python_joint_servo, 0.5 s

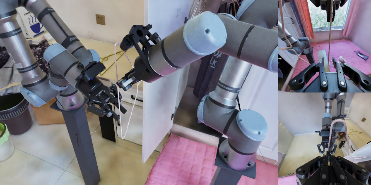R joints 71 -68 -103 -90 46 77, -237 -21 574, 12 70 -70, 99 -17 0, 3. L joints -195 -75 -141 7 94 -2, -234 -6 438, -15 -87 -47, -98 17 0, 37. Camera -686 -273 974, 70 30 -65, 40 -92 0
right.servo_j([1.245, -1.186, -1.805, -1.566, 0.796, 1.349])
right.gripper.move(0.003)
left.servo_j([-3.395, -1.305, -2.459, 0.128, 1.642, -0.041])
left.gripper.move(0.037)

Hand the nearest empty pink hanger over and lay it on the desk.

right.gripper.move(0.000)
left.servo_j([-3.393, -1.313, -2.455, 0.133, 1.641, -0.040])
left.gripper.move(0.000)
